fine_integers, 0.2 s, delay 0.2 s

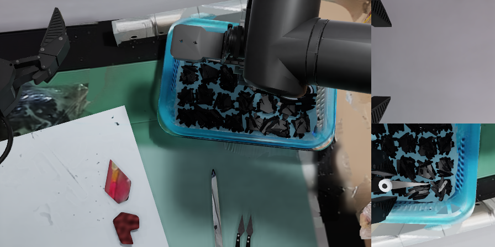R 487 -101 51, 23 -2 -97, 97 -7 23, 37. L 481 233 277, 96 -14 -25, -15 -99 -2, 108. Camera 149 -10 974, 23 1 -97, 5 -100 0
48748,-10114,5123,21676,20184,2342,3657,48097,23325,27654,24155,-2011,18667,10780

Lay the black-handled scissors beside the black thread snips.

49173,-10059,4190,21691,20163,2368,3713,48097,23325,27654,24155,-2011,18668,10780
